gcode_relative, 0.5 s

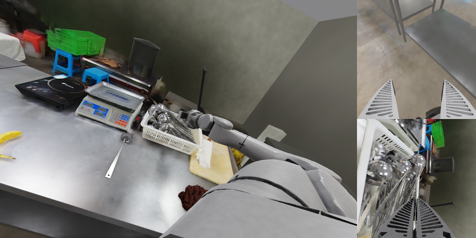R 479 -717 237, 73 -49 -47, 36 -32 88, 4. L 447 231 -197, 52 1 -85, 0 -100 -1, 119. Base. Head -48 39. Camera 48 -22 636, 49 -74 -46, -65 -66 37

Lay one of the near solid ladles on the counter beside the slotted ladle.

T1 G91 G1 X-34.2 Y69.1 Z-10.2 A27.7 B7.9 C-13.4 S0.0
T2 G91 G1 X0.3 Y0.0 Z0.0
